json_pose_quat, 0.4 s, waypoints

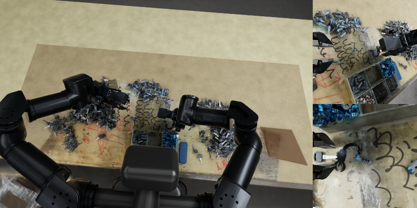R 391 -134 14, 1 0 -100, 99 -16 1, 35. L 431 161 180, 3 -51 -86, -93 29 -20, 25. Camera 29 -14 1200, 38 1 -93, 9 -100 2
{"right": {"position": [0.391, -0.134, 0.014], "rotation": [0.000, 0.762, 0.648, 0.004], "gripper": 0.035}, "left": {"position": [0.431, 0.161, 0.180], "rotation": [0.138, 0.551, -0.792, 0.225], "gripper": 0.025}}

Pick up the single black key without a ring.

{"right": {"position": [0.388, -0.162, 0.013], "rotation": [0.000, 0.763, 0.647, 0.003], "gripper": 0.000}, "left": {"gripper": 0.024}}
